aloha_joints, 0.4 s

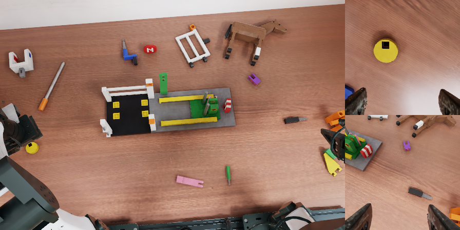R joints -60 70 61 -71 -51 -78, 220 -362 242, 72 30 -63, 40 -92 2, 51. L joints 36 104 76 -57 1 6, 286 453 98, 7 3 -100, 50 -87 1, 63. Camera 49 61 910, 33 -4 -94, -8 -100 1
[0.621, 1.821, 1.330, -0.992, 0.017, 0.105, 0.65, -1.047, 1.216, 1.057, -1.243, -0.886, -1.370, 0.52]

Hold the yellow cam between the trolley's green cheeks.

[0.663, 1.942, 1.428, -1.039, 0.001, 0.116, 0.64, -1.209, 1.021, 0.978, -1.286, -0.921, -1.263, 0.52]
